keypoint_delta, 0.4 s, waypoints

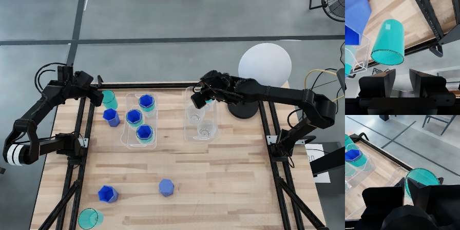R 129 818 518, -40 71 58, 80 -5 60, 6. L -357 882 553, 44 74 51, -80 6 60, 26. Camera 1018, -1 90 43, 100 1 0

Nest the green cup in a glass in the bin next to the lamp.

R500529499506501504498501497 L504516504505499498498500503
